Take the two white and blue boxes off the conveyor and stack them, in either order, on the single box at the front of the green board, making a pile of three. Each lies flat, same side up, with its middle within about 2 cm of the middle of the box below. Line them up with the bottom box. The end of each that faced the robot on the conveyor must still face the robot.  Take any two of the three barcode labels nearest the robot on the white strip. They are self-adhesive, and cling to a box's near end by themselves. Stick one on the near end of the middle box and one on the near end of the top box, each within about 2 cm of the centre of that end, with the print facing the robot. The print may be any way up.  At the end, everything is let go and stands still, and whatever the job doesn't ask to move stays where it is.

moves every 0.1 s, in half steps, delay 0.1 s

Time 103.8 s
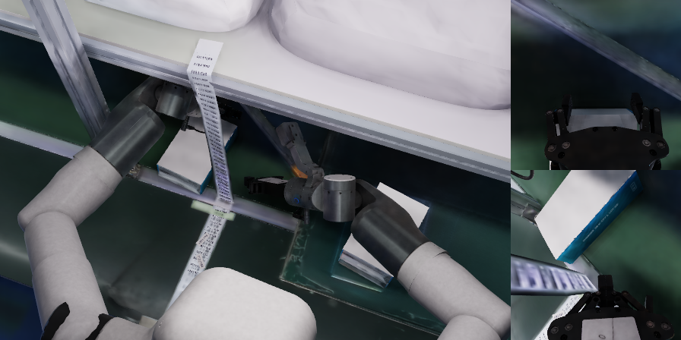C564 R494807389434562543575552541000e584743300 L480808437525587542589497454070e412752349

R498502475510490492500 L498520513
R497502480506494494500 L498520505
R498502482508492493524 L497522503
R496502476511488490524 L497526503e498486505
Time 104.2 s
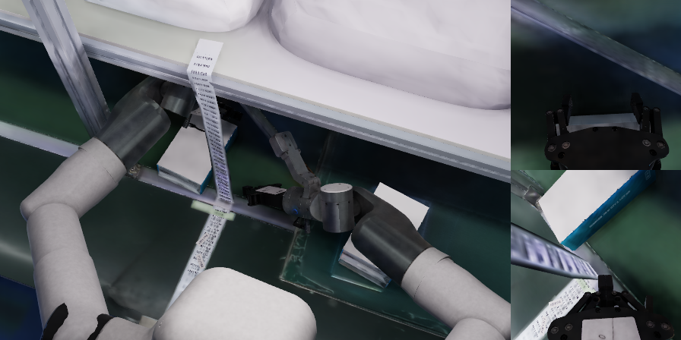C564 R493808384435562543575545549005e587743299 L480811438524587543588498453070e413749351

R496500482508492493518 L496524501e496482508
R494498483508492493500 L484506497
R493500481511488490500 L481498488
R488500479513486489500 L481498481
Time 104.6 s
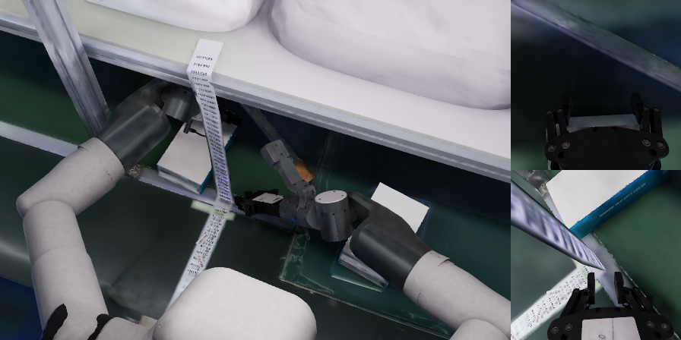C564 R492809380435564542573536558023e588741299 L479814436524587542588498453070e411748351

R488498479513488489500 L480496480501500502500
R487498477511488490500 L481496477
R486498479509488490500 L482498479e475484494
R485498482511488490500 L482498479e475480494
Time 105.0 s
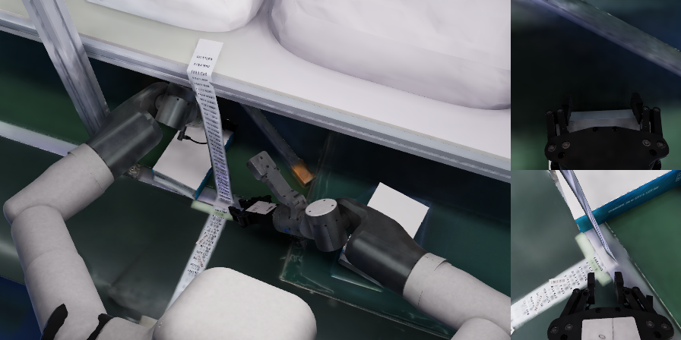C564 R489809375436565541570526567023e588740299 L477813431525587542588498453070e406747348

R482498481513488489500 L478498480499498504500
R478498480512486491500 L479496478
R481498483510488492500 L482498479
R480498486508492493500 L482498481
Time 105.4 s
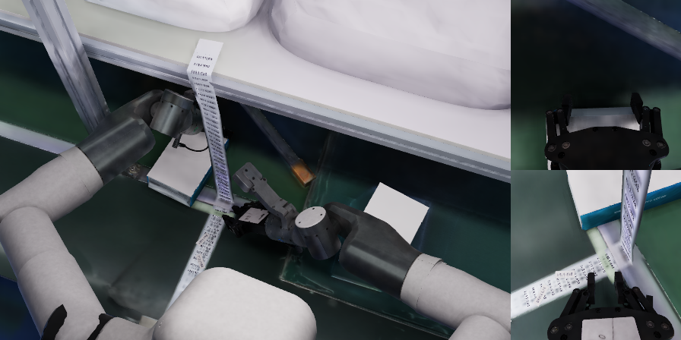C564 R485809371437566541565515575023e587739300 L474813426523588542588499453070e401745347

R477498485508492493500 L482496479
R474498482508490493500 L481496477e475482490
R475498484508492493500 L480496480e476480492
R475498484506492494500 L480496480
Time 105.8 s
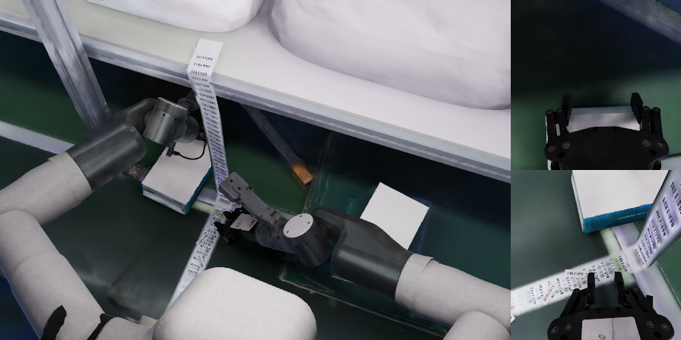C564 R481809368438567541561507579023e586738302 L471812421523588542588499453070e396743344

R480498486505492496500 L483496483501500504500
R480498490507494495500 L482498481
R477500489506494494500 L481500477
R471500485506492494500 L479500478
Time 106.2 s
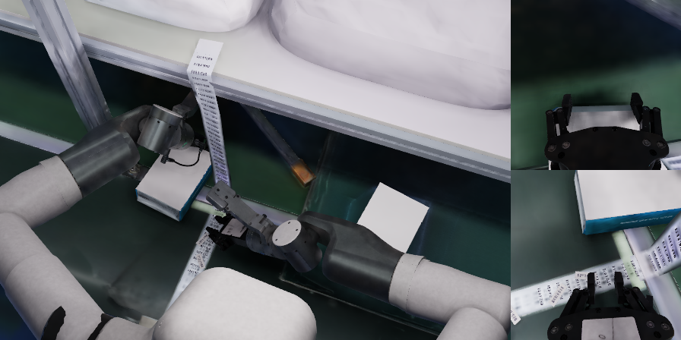C564 R476809365439568541557502582023e584738303 L469811416522588542588500453070e392741342

R474498488507494495500 L480500475
R474498486507494495500 L480500475
R474500486506492494500 L480502475
R471500485506492494500 L480502475
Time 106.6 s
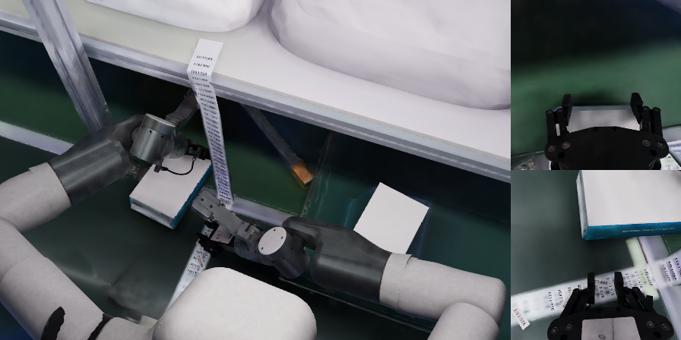C564 R471809362439568541553496585023e581738306 L466810412523588542588500453070e388739339

R478498491505494496500 L482504481
R480498490505494496500 L483502483
R478500491507494495500 L484502478
R472500487507494495500 L480502475
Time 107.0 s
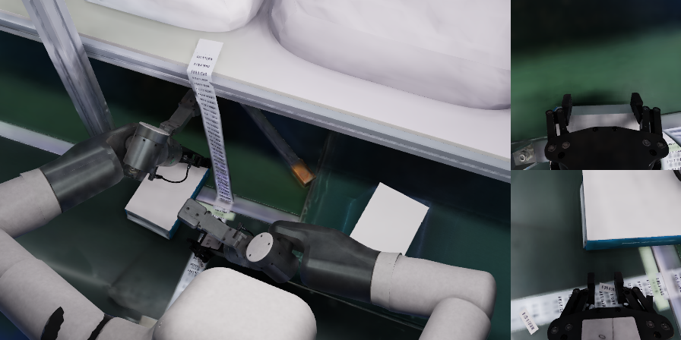C564 R466809360440568541549491587023e577738308 L463811407523588542588500453070e385737336

R474500486506494494500 L480502475
R473500484504492494500 L480502473
R477498489505494496500 L484502478
R489498498 L482502481
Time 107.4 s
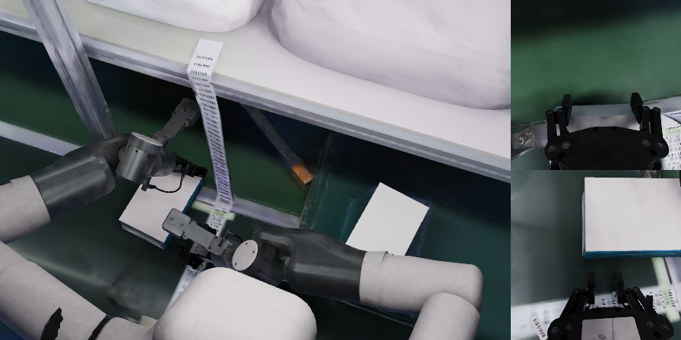C564 R461809357441569541545486588023e574738310 L461811402522588542588500453070e381734333

L482504479
L480506475
L480506475501498502500
L481504477
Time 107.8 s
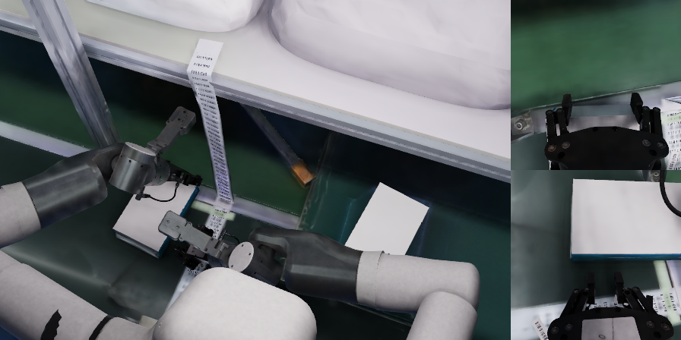C564 R461809357441569541544485588023e573739310 L458811397522588542589500454070e379732330

Re502512495 L482504474
Re504514492 L486504486
L486506486
L486506484501498502500
